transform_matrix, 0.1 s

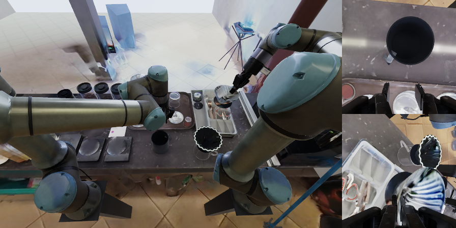R 437 -350 280, -27 46 -85, -43 73 53, 6. L 349 26 149, 0 0 -100, -7 100 0, 44. Camera -106 -4 772, 63 -3 -78, -3 -100 1
right matrix: -0.865 -0.426 -0.266 0.437 -0.502 0.731 0.462 -0.350 -0.002 0.533 -0.846 0.280; gripper: 0.006
left matrix: -0.998 -0.066 -0.002 0.349 -0.066 0.998 -0.005 0.026 0.002 -0.005 -1.000 0.149; gripper: 0.044

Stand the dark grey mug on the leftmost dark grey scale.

right gripper: 0.000
left matrix: -0.999 0.046 -0.003 0.287 0.046 0.999 -0.015 0.005 0.002 -0.015 -1.000 0.186
